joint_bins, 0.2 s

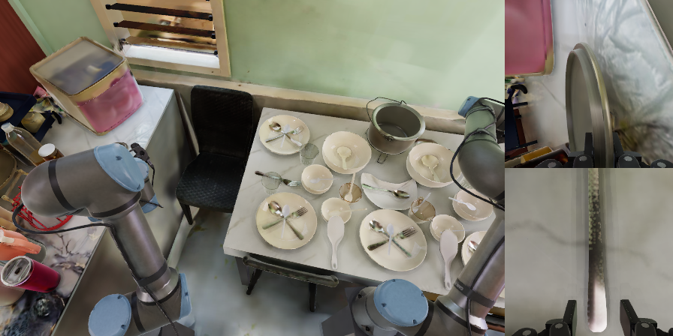R joints -126 -143 -55 -74 88 -94, 572 -976 53, 0 0 -100, 85 -53 0, 42. L joints -72 -119 -127 27 114 72, 594 547 108, 56 58 -59, -41 -43 -80, 16. Camera -118 -6 1075, 56 -1 -83, -5 -100 -3

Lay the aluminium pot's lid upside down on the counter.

129 125 122 137 128 126 123 128 126 128 130 128 128 24
